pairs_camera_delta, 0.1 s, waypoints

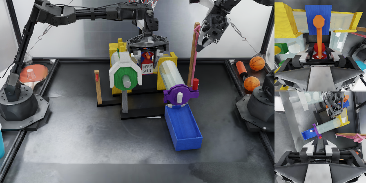R 200 -146 933, -41 68 60, 21 -57 79, 21. L 38 -97 1078, 1 81 59, 99 -8 10, 46. Camera 729, 0 -81 -59

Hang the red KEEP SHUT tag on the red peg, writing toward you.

R: position x=+1 y=+1 z=+1 rotation rx=-0.1 ry=+0.1 rz=+0.0 grip=-1 | L: position x=+1 y=+4 z=-7 rotation rx=+0.0 ry=+0.8 rz=+0.6 grip=-46
